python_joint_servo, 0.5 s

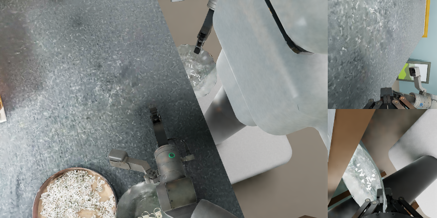R joints -66 11 11 -93 57 29 36, 25 -211 -54, 53 53 -66, -47 -47 -75, 4. L joints -12 39 55 -99 -109 44 10, 226 -53 63, -8 -86 -51, -5 -50 86, 0. Camera 264 132 942, -7 -20 -98, -94 35 0
right.servo_j([-1.152, 0.193, 0.193, -1.618, 0.991, 0.500, 0.620])
right.gripper.move(0.004)
left.servo_j([-0.211, 0.674, 0.961, -1.736, -1.905, 0.766, 0.181])
left.gripper.move(0.000)

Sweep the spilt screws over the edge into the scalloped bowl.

right.servo_j([-1.220, 0.225, 0.198, -1.500, 0.967, 0.396, 0.777])
right.gripper.move(0.000)
left.servo_j([-0.210, 0.674, 0.960, -1.738, -1.906, 0.767, 0.179])
